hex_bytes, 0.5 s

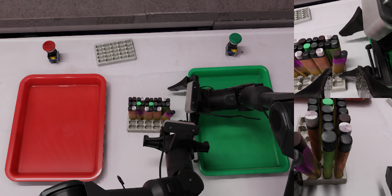R 68 844 379, -83 54 13, 8 -12 99, 100. L 67 782 293, -2 53 84, 99 14 -6, 30. Camera 871, 0 90 43, 100 0 0

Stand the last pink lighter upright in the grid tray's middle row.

8C980E70C8077F47F600092658D5937618477C2B4C
